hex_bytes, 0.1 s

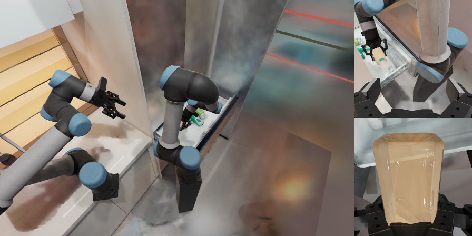R 5 1052 752, -55 72 -43, 63 3 -77, 54. L -256 623 543, 70 71 6, 19 -11 -97, 85. Camera 1381, 0 78 62, 100 0 0

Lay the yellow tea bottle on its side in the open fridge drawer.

9557E88587E08AC7CCD3C800800800800800800024
